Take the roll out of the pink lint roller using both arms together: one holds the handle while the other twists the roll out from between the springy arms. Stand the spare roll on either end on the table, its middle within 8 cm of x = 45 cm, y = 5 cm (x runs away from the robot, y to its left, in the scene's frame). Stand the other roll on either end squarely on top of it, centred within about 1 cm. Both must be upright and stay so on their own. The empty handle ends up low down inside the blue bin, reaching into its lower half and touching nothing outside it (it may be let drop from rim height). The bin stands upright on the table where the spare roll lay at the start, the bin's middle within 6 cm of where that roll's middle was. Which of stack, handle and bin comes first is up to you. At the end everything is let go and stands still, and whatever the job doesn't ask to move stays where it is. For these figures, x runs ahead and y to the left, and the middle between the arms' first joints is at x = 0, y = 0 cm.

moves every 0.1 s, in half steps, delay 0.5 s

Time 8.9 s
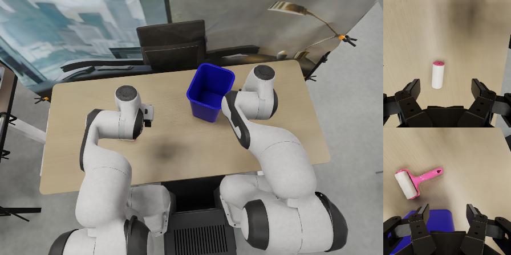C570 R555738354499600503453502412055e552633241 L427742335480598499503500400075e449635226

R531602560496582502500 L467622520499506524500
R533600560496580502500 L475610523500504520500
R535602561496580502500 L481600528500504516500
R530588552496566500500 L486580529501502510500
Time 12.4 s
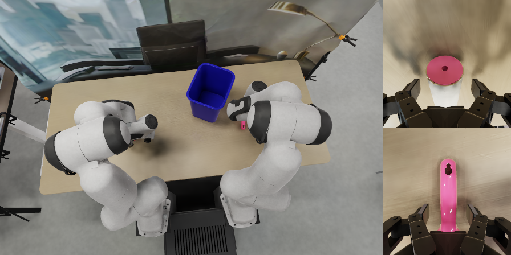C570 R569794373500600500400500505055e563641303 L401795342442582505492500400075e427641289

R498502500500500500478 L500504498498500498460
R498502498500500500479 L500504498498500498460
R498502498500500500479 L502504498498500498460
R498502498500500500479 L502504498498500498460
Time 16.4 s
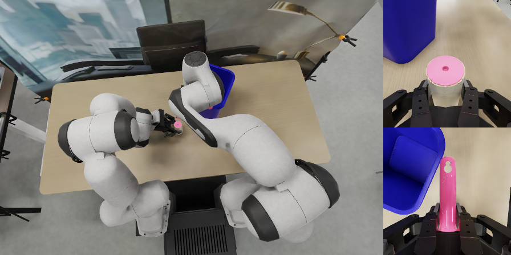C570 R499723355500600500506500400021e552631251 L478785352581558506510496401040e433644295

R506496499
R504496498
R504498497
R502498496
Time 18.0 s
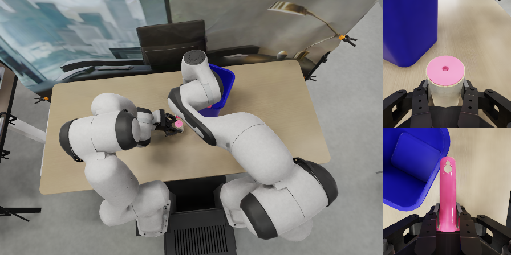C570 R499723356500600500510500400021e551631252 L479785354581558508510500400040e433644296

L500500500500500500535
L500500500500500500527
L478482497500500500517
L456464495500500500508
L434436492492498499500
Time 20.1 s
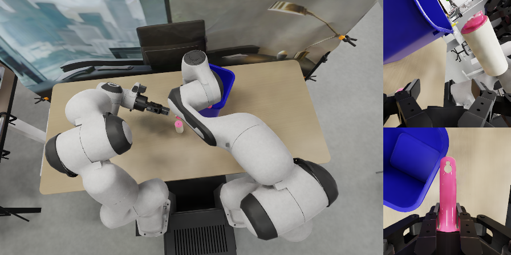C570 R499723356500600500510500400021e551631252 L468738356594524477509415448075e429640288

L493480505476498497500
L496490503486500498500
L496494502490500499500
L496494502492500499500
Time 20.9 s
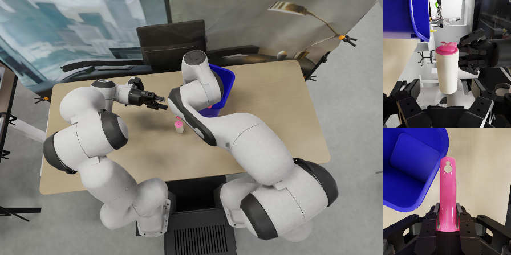C570 R499723356500600500510500400021e551631252 L466722358597501476500400496075e425642290

hold
hold
hold
hold
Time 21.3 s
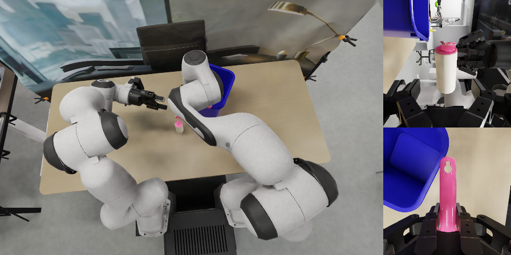C570 R499723356500600500510500400021e551631252 L466722358597500476500400499075e425642291

L523500495
L543500491502498500500
L571500482502496500500
L592504475502494502500
L592506471501494506500
L582506470503494508500
L566506472505494509500
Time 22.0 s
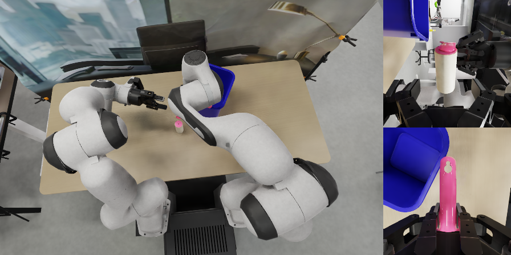C570 R499723356500600500510500400021e551631252 L466722359597499476499400500075e425642291

L553506474505494509500
L537506478505494509500
L522508483505494507500
L514508486505494507460
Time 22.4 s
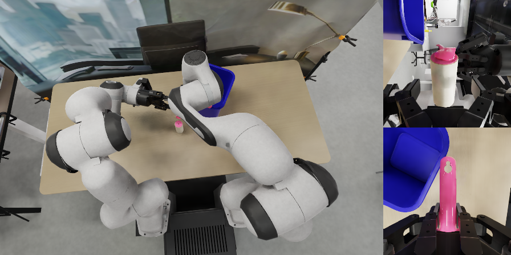C570 R499723356500600500510500400021e551631252 L477721358597496476496400501075e428641290

L510508487505494507460
L509510489505496507460
L507510489505496507460
L507506489505496507460
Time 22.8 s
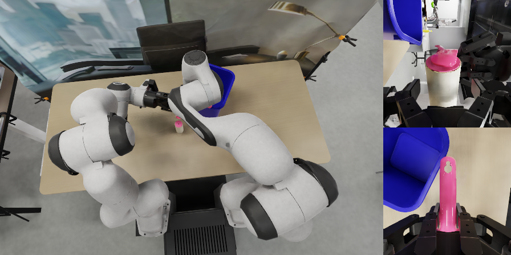C570 R499723356500600500510500400021e551631252 L484721356597497477497400501075e431640288

L507502491503498504460
L507500491504500502460
L505500493502502500460
R499502490 L503498506504502498460
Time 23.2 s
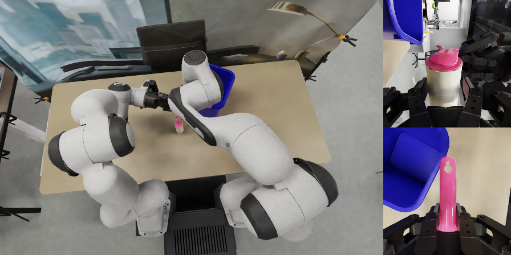C570 R499723356500600500510500400021e551631252 L484721355597498478498400501046e432639287

R501504478 L502496518506502499490
R503508462 L498492534506502499490
R502512448 L494490550508502499490
R501516438 L490488563508502499490
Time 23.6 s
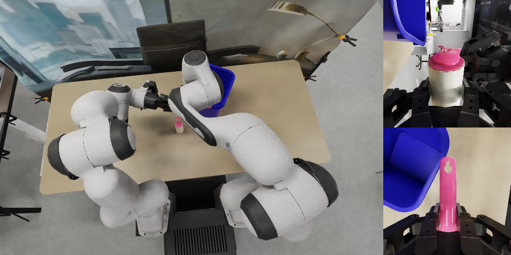C570 R499723356500600500511500401021e551631251 L485722355598501480501400500040e433638285

R501520428 L487486573508500499490
R502522420494498497490 L484488583508498499490
R506524414493498495490 L477492590510498499490
R508524418489496495490 L475498588512496499490
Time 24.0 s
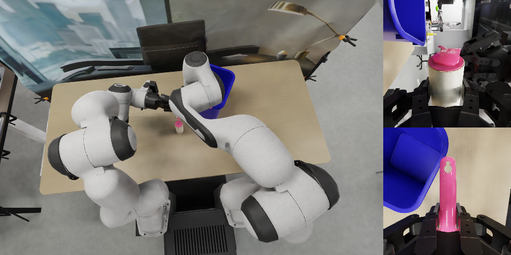C570 R500723355500600501510502401021e552631250 L485722355598501479501400498040e433638284

R506526420487496494490 L473502589514492500490
R503526422487494494490 L473508589520490500490
R501524424485494492490 L473512589526488501490
R500524430485494492490 L475520588536488504490
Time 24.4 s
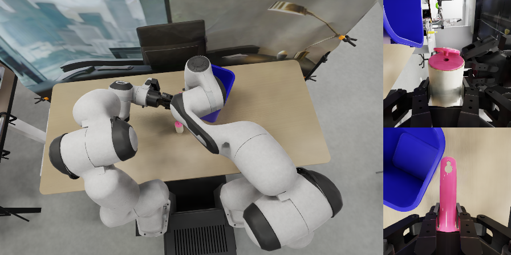C570 R500723354497600505508505400021e553632246 L487720355597503476501400494040e434638285

R498520435485494492490 L476526584542488505490
R497518445485492492490 L479530574547488508490
R495514457485492492490 L482534566551488508490
R493512471485492492490 L484534552553486510490
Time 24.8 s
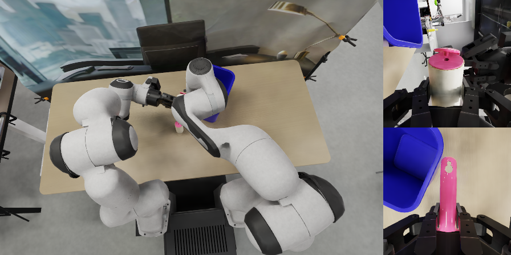C570 R500722353497600507507507400021e553632244 L487721356596504474501401486040e434638285

R490508487485492492490 L487534537553486510490
R488504501487492492490 L491536521557488511490
R486500516489492493490 L496536502561490509490
R487500523489492493490 L499540494565494510490
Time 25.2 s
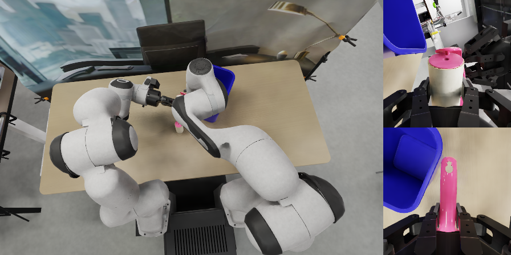C570 R501722353497600506506507400021e553632244 L486724357597509475500406466040e434638285

R491502525491494493490 L501542490569496510490
R496502520491494493490 L498528496549496508490
R502502514493496493490 L498516500528498503490
R505498511495496493490 L495504505512498501490
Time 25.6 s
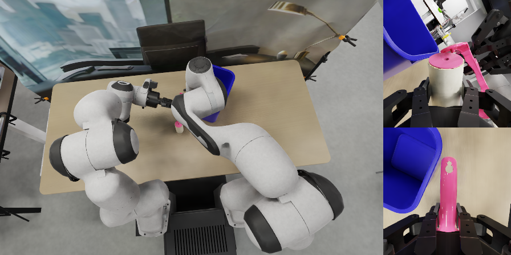C570 R500723353497600504507505400021e553632246 L485730358597520483506420441040e435636282

R507498507495496493490 L495500511
R509496507497496492490 L494500515
R509496505497496492490 L496500516
R507498507497496494490 L496500514
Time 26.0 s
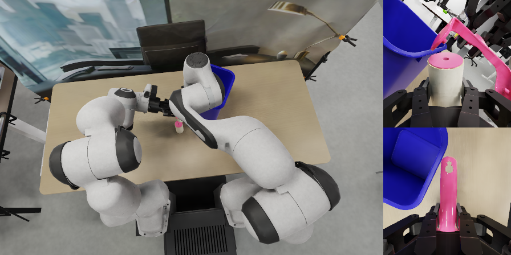C570 R498723356497600502508502400021e552631250 L486736356596528492510442419040e438634277

R503500504 L497498512
R502500504 L497498510
L497498510
L497500508
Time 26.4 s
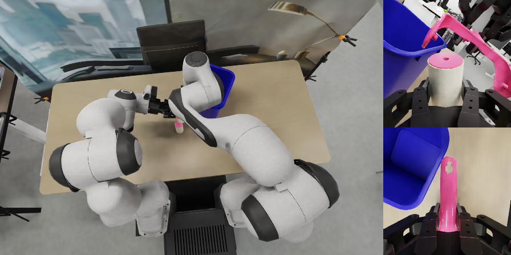C570 R498723356498600501509502400021e552631251 L485736355596529493511445417040e438634276

L497502506
L500502502
hold
hold
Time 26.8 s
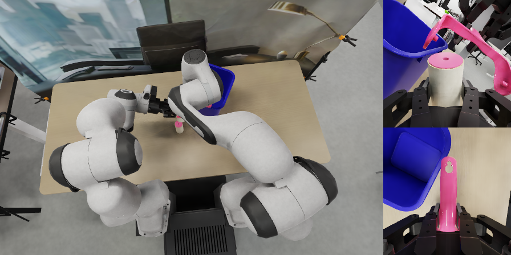C570 R499723357500600500510500401021e551631253 L485736356596529494511445417040e438634276

hold
hold
hold
hold
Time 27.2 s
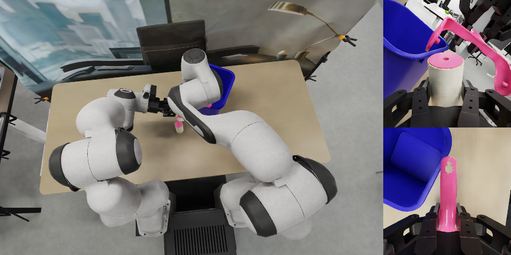C570 R498723357500600500511500401021e551631253 L485736357596529494511446417040e438634276

hold
hold
hold
hold
hold
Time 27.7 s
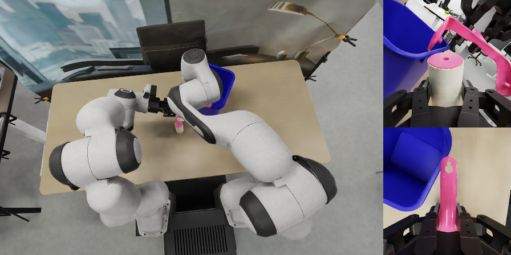C570 R498723357500600500511500401021e551631253 L485736357596528494511445417040e438634277

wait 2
R502504498
R502504498
R511504511500488500490 L494514497514500502490
R519506526500476500490 L491528495526500501490
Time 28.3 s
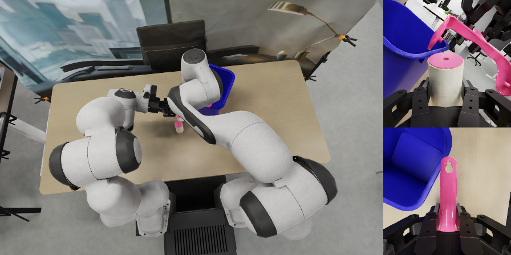C570 R498722357500600500511500401021e551631253 L485736357596528494511445417040e438634277

R532508550500458500490 L485550490548500502490
R540510569500444500490 L481572488562500503490
R542514588500436502490 L482584486570498502490
R538514599500432502490 L482586486572498501490
R538516605498430502490 L483578490562498501490
R535516607498428502490 L485568492550498502490
R535516609500428502490 L490560499536496502490
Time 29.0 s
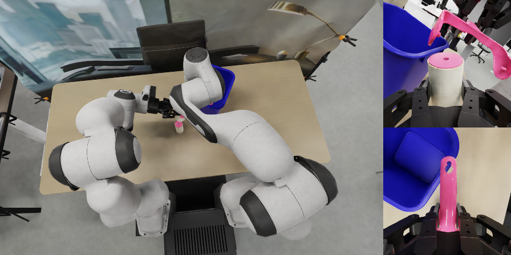C570 R502722359501600500524500403021e551631254 L484739357596529496509456411040e437634277

R535516609500426500490 L494554501524496501490
R533516607502428500490 L496552502516496502490
R532516605502432500490 L498552502510496501490
R525516590500444500490 L498542504508496501490
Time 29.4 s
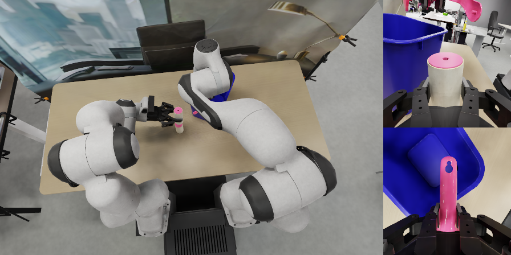C570 R510723369500600500555500416021e551630261 L481749354596529504508486401040e436635280

R521514579500454500490 L497532506506496501490
R509512558500470500490 L497522508506494503490
R501510540500482500490 L495518509506494503490
R497508528500492498490 L495516509508496503490
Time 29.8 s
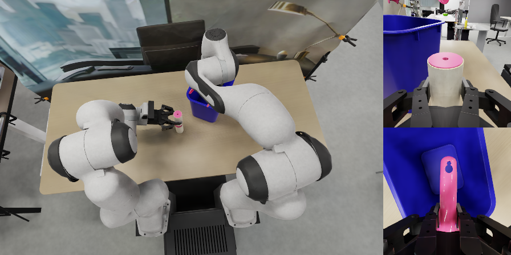C570 R517725381500600500581500441021e551631271 L480754354596528506508496400040e434637283

R495506522 L497516508508496503490
R498504520 L497514506506496503490
R496506520 L500512502
R496506516 L502508498
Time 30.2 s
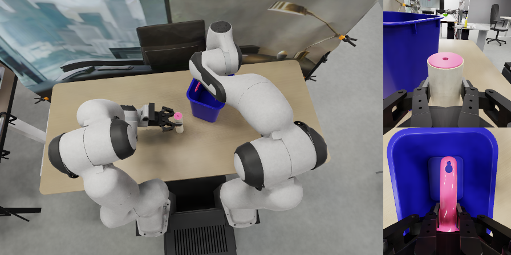C570 R520726390499600499592500460021e550631277 L481757353596528507508496400040e432638286

R497506512 L504504497
R497504508 L504500497
L502498496
hold
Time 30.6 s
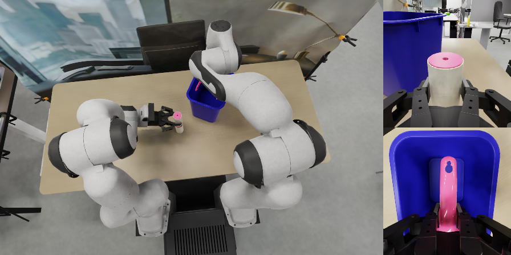C570 R520726391500600500592500462021e550632279 L480758354595529509510499401040e432639286

R500496498
R500498496
R500498496
R501498494
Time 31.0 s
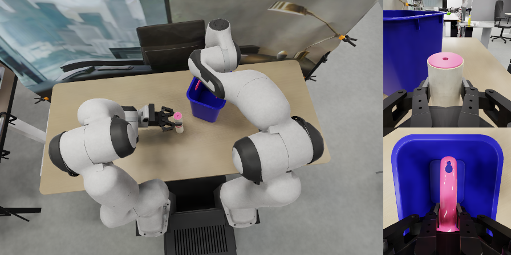C570 R520727393500600499593499462021e549632281 L480759354595529510510500401040e432639287

R503498494
R503498494
R503498494
R501498494
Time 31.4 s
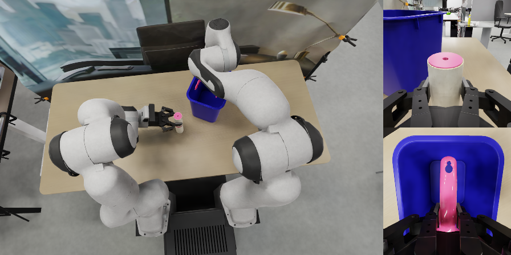C570 R520727393500600499593500462021e549632281 L480759354595529510510500401040e432639287

R501498494
R501498494
R501500494
R501500494
R500502496
R500502496
hold
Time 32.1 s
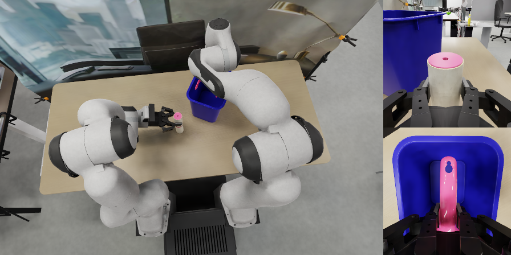C570 R520727393500600500593500462021e549632281 L480759354595529510510500401040e433639286

hold
hold
hold
hold
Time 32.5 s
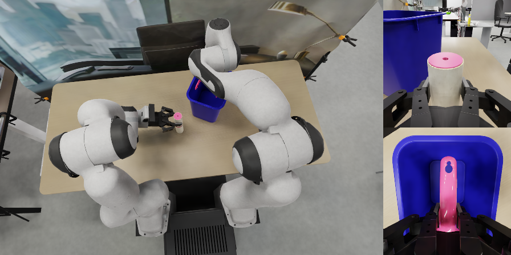C570 R520726393500600500593500462021e550632281 L480759354595529510510500401040e433638286

R498530502 L500504502498500500540
R498560502 L500508502498500500540
R498582504 L500506502498500500540
R495596507 L500506502498500500532
R495590511 L500506502498500500522
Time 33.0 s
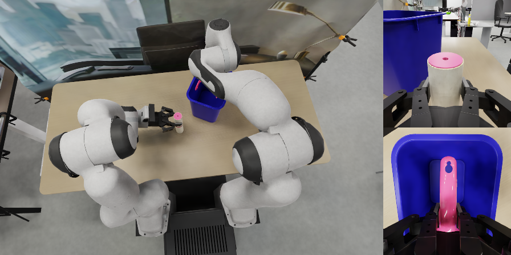C570 R520727393500600499593499462021e550632281 L480759354595529510510500401040e433638286

R494580515 L500506502498500500513
R494552515504502500524 L478500499
R496530518504502500524 L454492496
R496514518504502500524 L432484492
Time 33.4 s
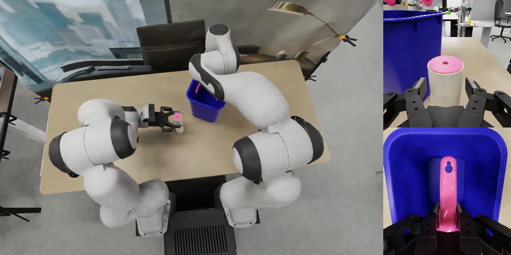C570 R520733391500600499593499462021e549632282 L480759354595529510510500401062e433638286

R496506516504502500515 L417474486
R496506516504502500506 L406462477498500500500
R496506516 L401454466498498502500
R501480510 L388444442497494506500
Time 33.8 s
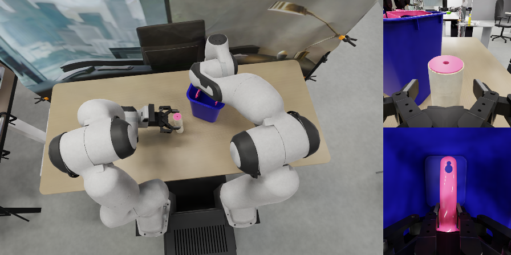C570 R520743391500600498593499462025e549633285 L479759354595529510511500401080e432638286

R507456505 L377438421497490510500
R531416494 L369432402495486511500
R553382480 L366428391494482513500
R589390462 L369426387494482513500
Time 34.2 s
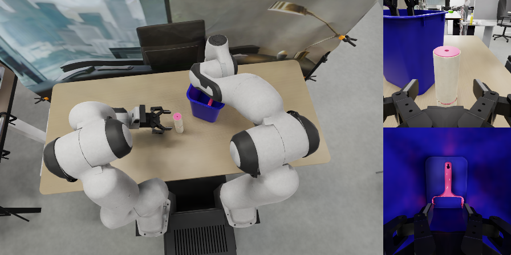C570 R520743391500600499593500462045e549633285 L467758353594530512513500401080e430638283

R617414448 L373428388494482515500
R611448445 L374430390494482515500
R597476445 L376432392494482515500
R558492455496494502500 L376434394492482513500
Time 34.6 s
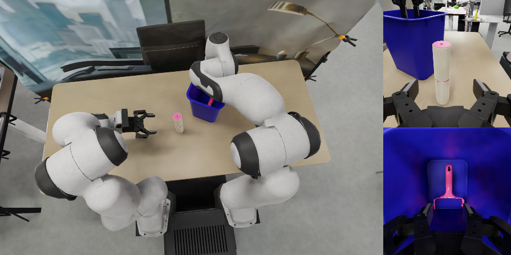C570 R521739392500600501592500461045e549633283 L448751344592535518520499402080e430634272

R528498467496494502500 L374436394492482513500
R509498477496494500500 L369436398492484513500
R504498482496494500500 L365436399492484515500
R504496484496494500500 L369438404490486513500
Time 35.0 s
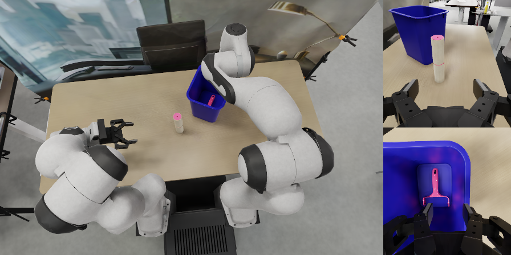C570 R535726388500600502591501460045e553631273 L426742330586542527531499405080e435631257

R502496484496494500500 L374442406491486511500
R502496486 L398452423491490509500
R501494490 L421464436491494505500
R503496494 L455480458492498501500
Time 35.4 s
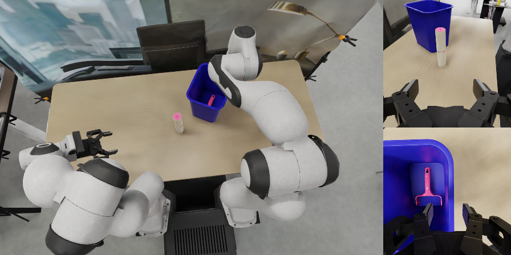C570 R540726386500600501592500460045e554630270 L406734315579549537542501409080e440630248

R502498498 L477492473490502497500
L492500483492504497500
L496502485493506495500
L498500486493506495500
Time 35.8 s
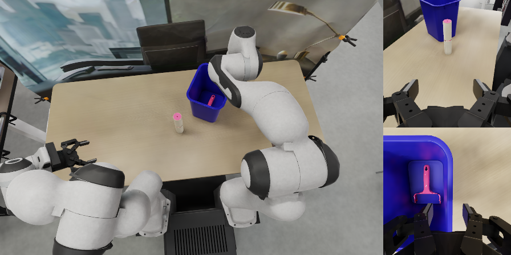C570 R540726384500600500592500462045e554630269 L388726303571556543550504414080e441630245

L498500486492506497500
L495500487494504497500
L497500492
L498498496
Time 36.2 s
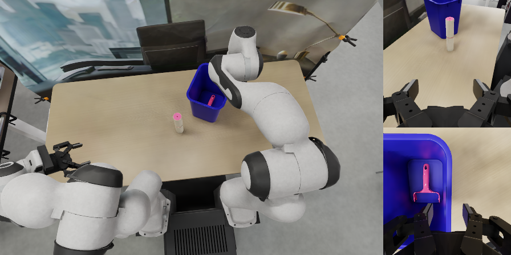C570 R541725383500600500593499462045e554630269 L384724301569557545552504415080e440630245

hold
hold
hold
hold
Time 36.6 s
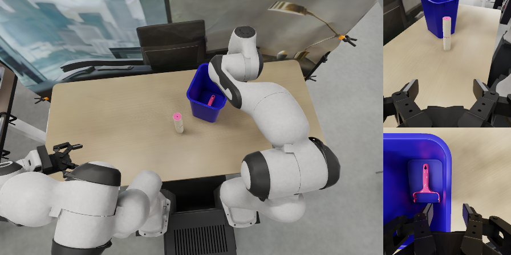C570 R541725383500600500593499462045e554630269 L384724300571557542550501414080e439630246

hold
hold
hold
hold
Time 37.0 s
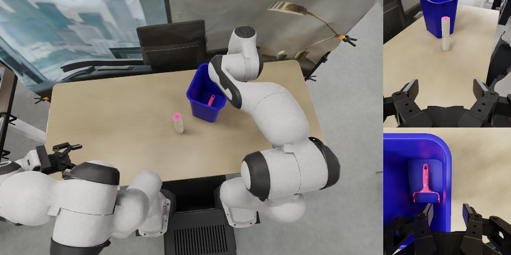C570 R541725383500600500593499462045e554630269 L384724299571557541550500413080e438630246

R500522502
R500542502
R498568504
R498586504
R498584504
R498572504
R498556504
R497544506
R499528506
R499516506
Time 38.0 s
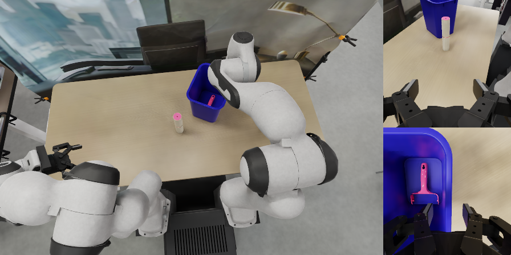C570 R541734383501600499593499462045e554631272 L384724299571557541550500413080e438630246

R499508506504502502460
R500502504504502502460
R498502504504502502460
R498502502504502502469
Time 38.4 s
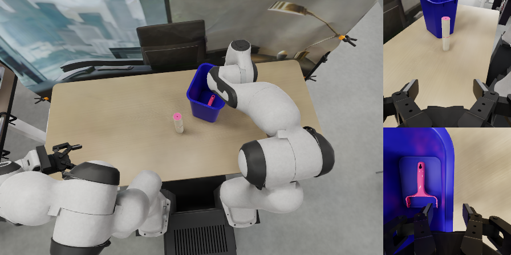C570 R541743383501600498593499462045e553631276 L383724299571557541550500413080e439630246

R498502500502502502479
R498500498502502500487
R505486493500500502493
R503466494503500506493
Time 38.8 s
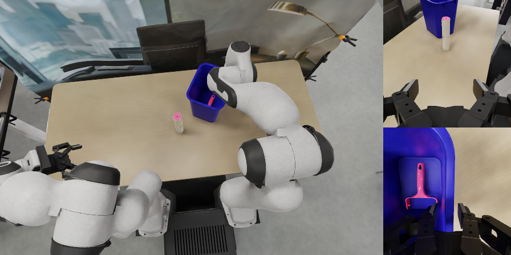C570 R541744384501600499593499462026e553631277 L384724299571557541550500413080e439630246

R500448496505500511493
R500434496507498513493
R503442494505498511493
R501452492503498508493
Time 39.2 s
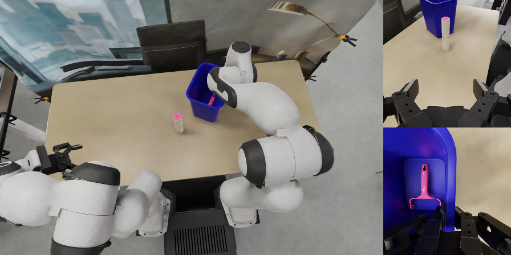C570 R540744385499600500592501461007e553631276 L384724299571557541550500413080e439630246

R497466492
R495474493
R495478493
R495476495
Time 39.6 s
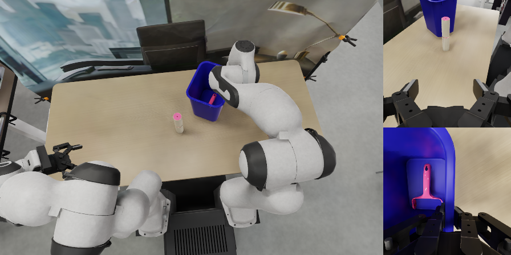C570 R541741385496600502592505461007e554631274 L384724299571557541550500413080e439630246

R496478498
R498480498
R500488500
R500496502
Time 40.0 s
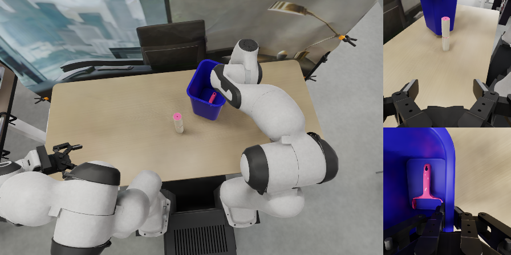C570 R541738384494600503592507461007e554631272 L384724299571557541550500413080e439630246

hold
R498504504
R498504504
R479504526498496500493
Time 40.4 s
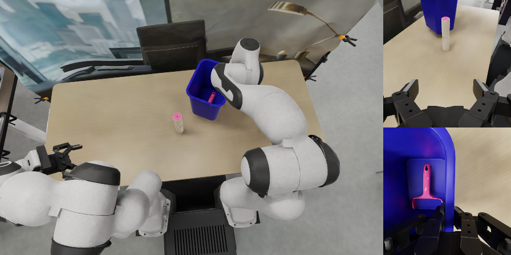C570 R541736383492600503592508462007e554630270 L384724299571557541550500413080e439630246

R460502548498494500493
R425500584498488500493
R399498615498484500493
R373502632498480498493
R356506638498476498493
R338510619498474498493
